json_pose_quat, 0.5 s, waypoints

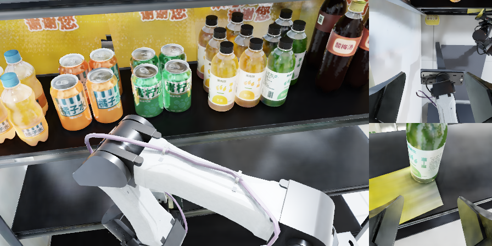R 305 -48 -224, 93 -32 -20, -31 -95 8, 80. L 188 276 311, 46 1 -89, 2 -100 0, 87. Camera -164 -32 486, 72 -11 -69, -16 -99 0
{"right": {"position": [0.305, -0.048, -0.224], "rotation": [0.130, 0.769, -0.097, 0.618], "gripper": 0.080}, "left": {"position": [0.188, 0.276, 0.311], "rotation": [0.005, -0.972, -0.012, -0.236], "gripper": 0.087}}

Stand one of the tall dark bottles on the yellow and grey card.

{"right": {"position": [0.255, -0.060, -0.031], "rotation": [0.045, 0.777, -0.054, 0.626], "gripper": 0.087}}
